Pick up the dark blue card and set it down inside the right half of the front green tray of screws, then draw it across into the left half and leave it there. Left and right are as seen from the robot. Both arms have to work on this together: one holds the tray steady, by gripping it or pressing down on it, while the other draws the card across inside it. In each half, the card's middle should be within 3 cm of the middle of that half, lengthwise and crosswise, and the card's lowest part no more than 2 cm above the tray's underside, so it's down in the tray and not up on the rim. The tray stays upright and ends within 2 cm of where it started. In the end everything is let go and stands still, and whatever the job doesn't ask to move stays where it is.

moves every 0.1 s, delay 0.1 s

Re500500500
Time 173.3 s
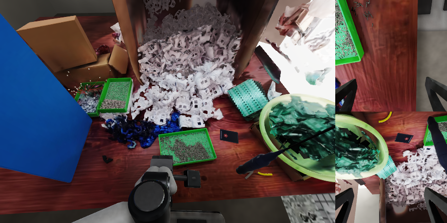C555 R596574257497582558400496499089e638572172 L494629265502600502496502400089e435543214

R499501502e501499503 L500501498
R498503504498500501500e502498505 L500501498
R498504507498500502500e502497507
R498504510498500502500e503496509 L501501498
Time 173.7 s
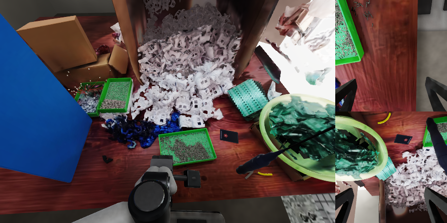C555 R596575258495583556400495500089e638572173 L494629265502600502496502400089e435543214

R497504512497499502500e504495512 L501501498
R496505514497499502500e504494514
R496505515497500502500e504493515
R496506516497500502500e504493515
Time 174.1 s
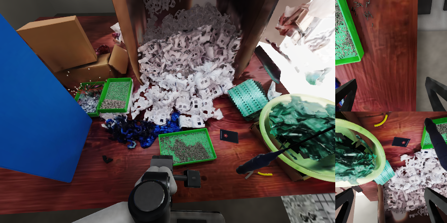C555 R595578262492585552400491499089e639570177 L494629265502600502496502400089e435543214

R494508517496499502500e504491517
R493509517495499502500e504489518
R493509517495500502500e504488518
R494509517495500502500e503487518
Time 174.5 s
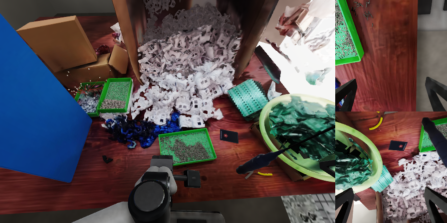C555 R593582268488588546401487500089e641567183 L494629265502600502496502400089e435543214

R494510516495500501500e503485518
R495511516495500500500e503483518
R496512516495501500500e502482518
R497512515494501500500e502481517
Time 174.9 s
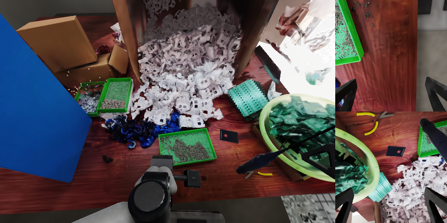C555 R591588274486591538401484501089e642562189 L494629265502600502496502400089e435543214

R498513513494502500500e501480516
R500513512494503499500e501480514
R502515510494503499500e500479513
R504516508494503498500e500478511
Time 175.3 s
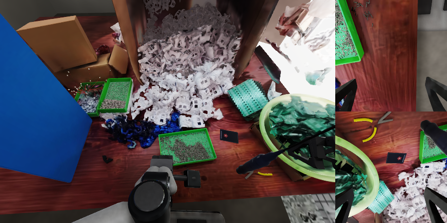C555 R590595278485595529401483505089e643554195 L494629265502600502496502400089e435543214

R506515505495503497500e500477509
R506511503496503497500e499474506
R507509502497504497500e498474504
R510505502498504497500e497474501
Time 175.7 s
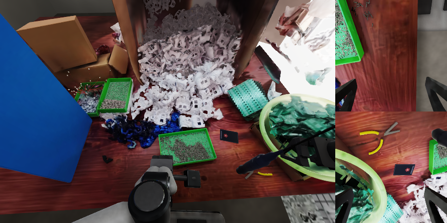C555 R592604278488597519402486511089e642546198 L494629265502600502496502400089e435543214

R513507498498504497500e496475499
R515510494497505497500e496476496
R515507493498505497500e495476495
R516504493499506497500e494475493
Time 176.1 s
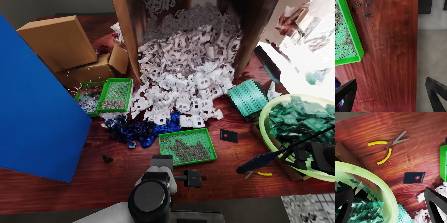C555 R596609275491599514402489518089e641537198 L494629265502600502496502400089e435543214

R518508488498506497500e494477491
R517506487499506497500e494479489
R517504487499506497500e494480488
R516503485499505497500e493481487
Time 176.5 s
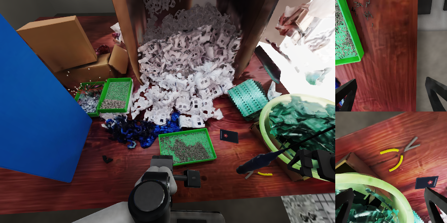C555 R602614269495599510404492527089e639529194 L494629265502600502496502400089e435543214

R516503484500505498500e493482486
R515504482500506499500e493484485
R514502485501506499500e493485485
R513501486501505498500e493487485
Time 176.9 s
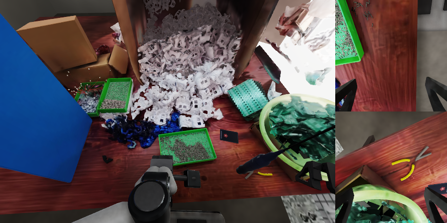C555 R607617261496600508406494534089e636523189 L494629265502600502496502400089e435543214

R512502484500505499500e494489486
R509501485501504500500e494490486
R509500488502504499500e494491486
R509500489501504499500e495492488
